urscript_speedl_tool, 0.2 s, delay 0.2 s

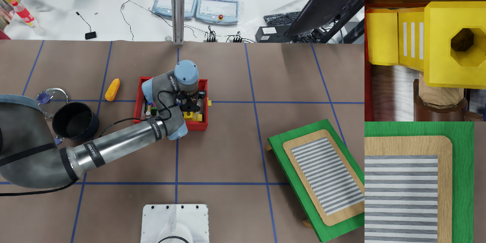R 654 536 80, -8 100 -3, 95 8 31, 43. L 55 754 408, 12 97 21, -99 11 3, 54. Camera 788, 1 93 36, 100 -1 0

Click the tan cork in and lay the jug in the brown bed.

speedl(in_tool([0.000, 0.000, 0.000, 0.00, 0.00, 0.00]), a=5) # right
rq_move(128) # right
speedl(in_tool([0.003, -0.002, -0.001, 0.00, 0.00, 0.00]), a=5) # left
rq_move(58) # left
